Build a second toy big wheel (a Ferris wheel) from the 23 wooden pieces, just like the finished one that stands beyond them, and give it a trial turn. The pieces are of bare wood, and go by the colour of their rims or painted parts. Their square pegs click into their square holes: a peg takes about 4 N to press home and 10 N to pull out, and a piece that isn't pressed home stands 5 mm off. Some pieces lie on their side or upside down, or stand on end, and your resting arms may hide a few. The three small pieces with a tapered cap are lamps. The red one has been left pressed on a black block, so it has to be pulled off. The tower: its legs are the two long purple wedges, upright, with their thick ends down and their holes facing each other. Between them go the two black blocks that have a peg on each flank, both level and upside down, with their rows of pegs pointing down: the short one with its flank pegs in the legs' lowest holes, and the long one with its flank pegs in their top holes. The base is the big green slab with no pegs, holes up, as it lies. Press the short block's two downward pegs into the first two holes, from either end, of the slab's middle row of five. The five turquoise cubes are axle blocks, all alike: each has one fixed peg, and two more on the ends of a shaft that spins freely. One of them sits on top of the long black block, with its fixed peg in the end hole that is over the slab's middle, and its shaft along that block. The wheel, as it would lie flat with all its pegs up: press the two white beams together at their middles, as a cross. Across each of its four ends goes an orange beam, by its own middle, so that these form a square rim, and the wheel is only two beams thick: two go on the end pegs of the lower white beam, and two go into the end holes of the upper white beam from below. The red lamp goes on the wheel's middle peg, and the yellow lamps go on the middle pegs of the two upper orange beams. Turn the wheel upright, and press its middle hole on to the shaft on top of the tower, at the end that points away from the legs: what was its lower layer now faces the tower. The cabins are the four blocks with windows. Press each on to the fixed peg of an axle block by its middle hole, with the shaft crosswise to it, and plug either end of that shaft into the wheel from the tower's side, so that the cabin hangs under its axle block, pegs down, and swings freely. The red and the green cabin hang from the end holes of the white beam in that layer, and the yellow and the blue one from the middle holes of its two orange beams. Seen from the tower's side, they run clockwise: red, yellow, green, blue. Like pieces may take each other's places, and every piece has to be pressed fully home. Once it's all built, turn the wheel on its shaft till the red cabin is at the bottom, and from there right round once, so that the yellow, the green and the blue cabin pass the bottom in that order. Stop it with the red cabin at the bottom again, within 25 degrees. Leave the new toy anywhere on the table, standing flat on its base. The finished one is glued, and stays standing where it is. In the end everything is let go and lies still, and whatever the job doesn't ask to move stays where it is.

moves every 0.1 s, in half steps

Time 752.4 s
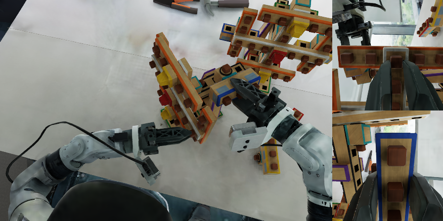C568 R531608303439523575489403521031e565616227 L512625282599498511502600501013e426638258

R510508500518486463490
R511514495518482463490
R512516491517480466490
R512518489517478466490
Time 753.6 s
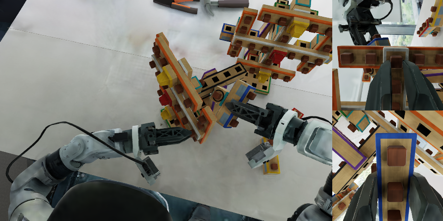C568 R532615297429543556437426476031e564612238 L512625282599498511502600501013e426638258

R512522489513478464490
R512524489513478464490
R510526492513476464490
R510522492515478464490
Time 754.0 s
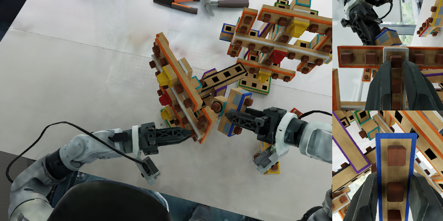C568 R533619294430552548429442460031e565608236 L512625282599498511502600501013e426638258

R513518493517478464490e511468475
R511516493519478465490e511462467
R507520494517476466490
R501518494518474469490
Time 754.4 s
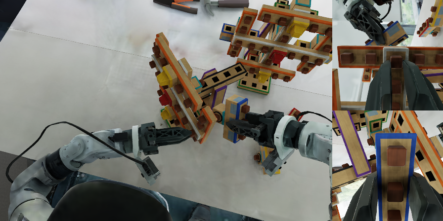C568 R534622291436564543426464443031e567602232 L512625282599498511502600501013e426638258

R506510499514484479490
R502502502510492488490
R498500500507498492490e501478485
R496500499507498492490e502474481
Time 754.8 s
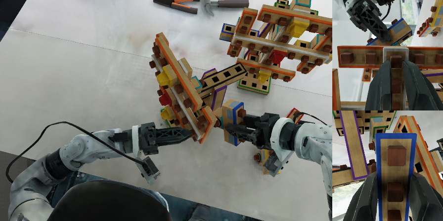C568 R534624290439568541427474437031e567600230 L512625282599498511502600501013e426638258

R489498496505498497490
R485498497506496499490
R494494501
R499492506
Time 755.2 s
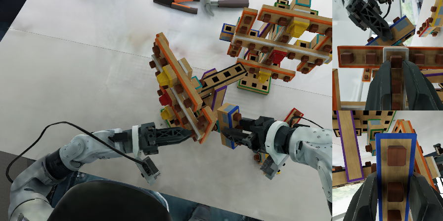C568 R532625288440569541428476435031e567598228 L512625282599498511502600501013e426638258

R499492506
R501492506
R501492506
R501492506
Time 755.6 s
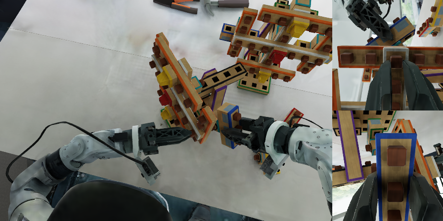C568 R532625288440569541428477434031e567598228 L512625282599498511502600501013e426638258

R501492506
R501494504
R500496502
hold
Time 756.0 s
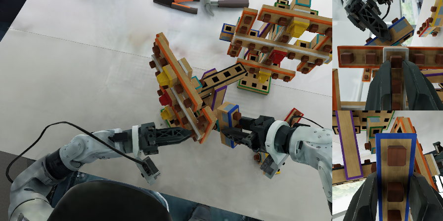C568 R532624289439568542429477434031e567598228 L512625282599498511502600501013e426638258

hold
hold
hold
R503498505
R506496509
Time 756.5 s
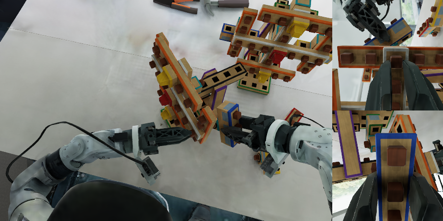C568 R531623289439567542429477433031e567598228 L512625282599498511502600501013e426638258

R508500507
R511506502496504499490
R502506498
R497506497e499484494
